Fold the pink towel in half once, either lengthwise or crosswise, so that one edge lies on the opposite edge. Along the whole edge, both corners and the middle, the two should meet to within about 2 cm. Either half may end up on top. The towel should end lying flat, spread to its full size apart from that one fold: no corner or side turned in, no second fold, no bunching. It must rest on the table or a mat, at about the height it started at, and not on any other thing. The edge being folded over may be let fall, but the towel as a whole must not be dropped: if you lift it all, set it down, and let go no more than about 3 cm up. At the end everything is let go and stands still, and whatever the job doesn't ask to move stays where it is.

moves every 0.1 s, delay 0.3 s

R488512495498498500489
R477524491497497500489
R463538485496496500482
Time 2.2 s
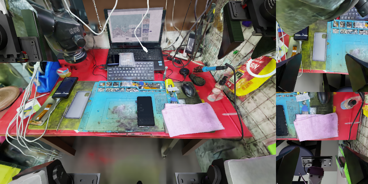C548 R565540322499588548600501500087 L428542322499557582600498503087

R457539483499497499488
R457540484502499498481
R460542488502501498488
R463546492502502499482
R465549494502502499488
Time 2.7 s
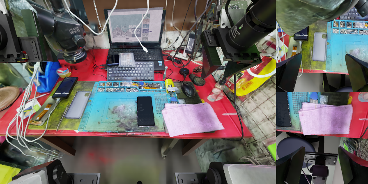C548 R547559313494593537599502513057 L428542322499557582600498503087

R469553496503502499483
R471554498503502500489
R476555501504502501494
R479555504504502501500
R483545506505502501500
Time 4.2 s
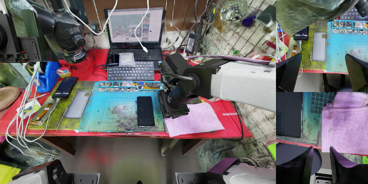C548 R527600307493594533598501518032 L428542322499557582600498503087

hold
hold
hold
R500510500
R500519501
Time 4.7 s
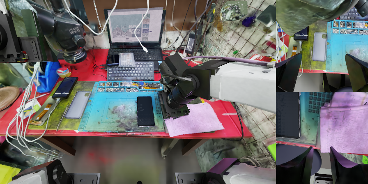C548 R528601307494594533599500517032 L428542322499557582600498503087

R500526501
R499526503
R497519506503500501500
R496514507503500502500
R496507508503500502500
R497502506503500502500
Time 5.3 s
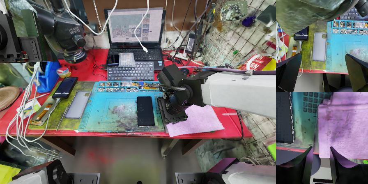C548 R529611305496595530599499517032 L428542322499557582600498503087

R497501505
R498501503
R498501503
R498501503
R499501502501500501468
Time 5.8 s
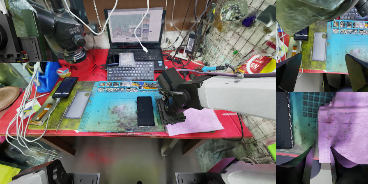C548 R528612306495595532599499517032 L428542322499557582600498503087

R499501502501500501468
R499502499499500501484
R502503497498500499492
R502502497498500499492
R502502497498500499492
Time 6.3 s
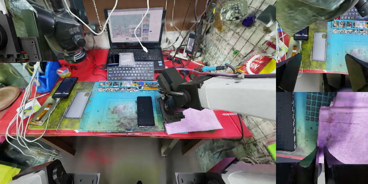C548 R527611308494594535599500517009 L428542322499557582600498503087

R504487497
R506473497
R512456498499501500492
R518441500
R525438501
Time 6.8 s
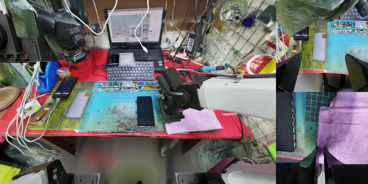C548 R528611307495594533599500517009 L428542322499557582600498503087

R529443496499499501492
R520462491497497500492
R508477489497495500492
R500486489498494501492
R497487493500495502492
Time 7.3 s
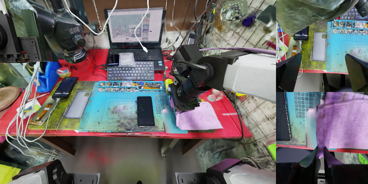C548 R538593310498594535600498509009 L428542322499557582600498503087

R496486496501496503492
R496486497502497503492
R496487499502497503492
R497490500502498502492
R498496500
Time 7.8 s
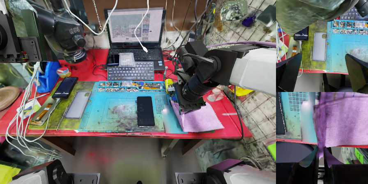C548 R539592308497595532599498512009 L428542322499557582600498503087

hold
hold
hold
hold
R510493502501501498492
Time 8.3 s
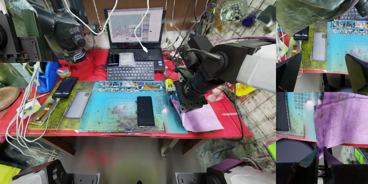C548 R538590308495594533599500514009 L428542322499557582600498503087

R520487503501502497492
R534480504501503495492
R545478503501503494492
R551484501499502493492
R554491499498500493492
R554504499498499494492
R552513500498498494492
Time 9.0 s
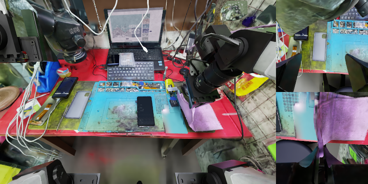C548 R551583310501593536600495508009 L428542322499557582600498503087

R548525502498497494492
R545536505498497494492
R539546508499498495492
R536550511501498494492
R529547512503499494492
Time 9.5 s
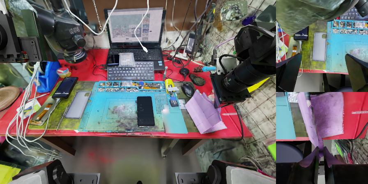C548 R571585309510594533599488504009 L428542322499557582600498503087

R524542513504500494492
R518536512503500496492
R513537506
R510524505
R508513506502500498492
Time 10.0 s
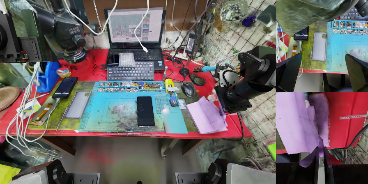C548 R582600310515593534598483504009 L428542322499557582600498503087

R505510505
R504510502
R503511500
R503511499
R503509499
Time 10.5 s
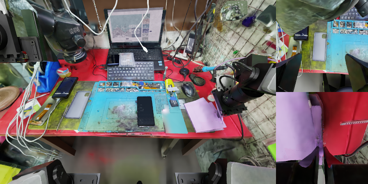C548 R583603312515593534598482505009 L428542322499557582600498503087

R502506499
R501503500
hold
hold
hold
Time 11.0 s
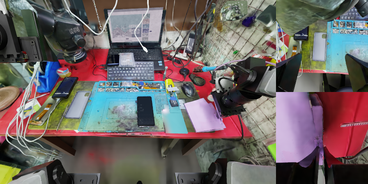C548 R584606312516593534598482505009 L428542322499557582600498503087

hold
R500500499500501500516
R500500499500501500516
R500500499500500500513
hold
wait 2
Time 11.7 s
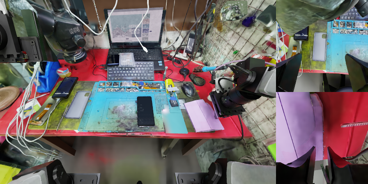C548 R584606312516593534598482505024 L428542322499557582600498503087

R499486499500500500505
R497473499501500501505
R491457500502499505507
R485443502505498508505
R476441501506497511506
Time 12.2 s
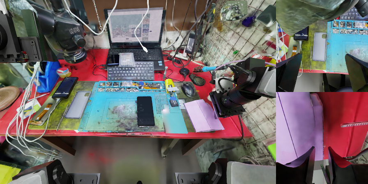C548 R584606311515593533598482505028 L428542322499557582600498503087

R467446495504497514500
R462454492502497516500
R461459492502497517500
R468471493501497513500
R476482492501498510500
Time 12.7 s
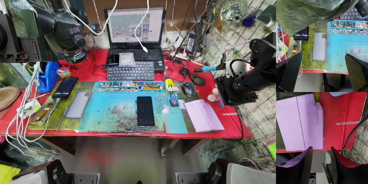C548 R579586314508591542599489505035 L428542322499557582600498503087

R483489493500499507500
R487490495500499505500
R490490496501500504500
R490489497501500503500
R492490499
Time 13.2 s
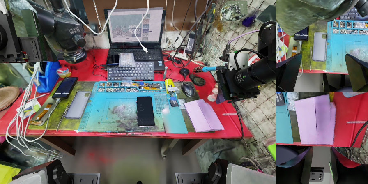C548 R574581313498591542600498507035 L428542322499557582600498503087

R495492500
R498497500
hold
hold
hold
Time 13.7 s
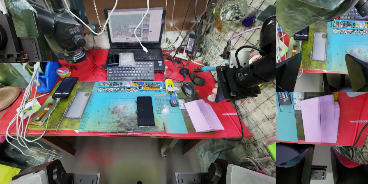C548 R571578313496590543600501507035 L428542322499557582600498503087

hold
hold
hold
hold
hold
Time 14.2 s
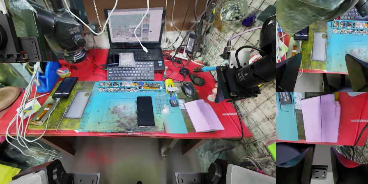C548 R571579312496590542600501507035 L428542322499557582600498503087

hold
hold
hold
hold
hold
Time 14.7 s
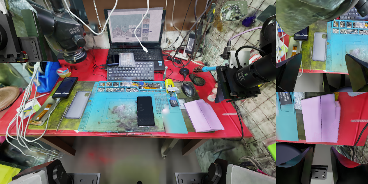C548 R571579312496590542600501507035 L428542322499557582600498503087

hold
hold
hold
hold
hold
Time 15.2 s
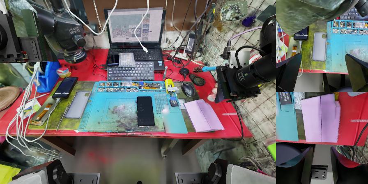C548 R571579312496590542600501507035 L428542322499557582600498503087

done
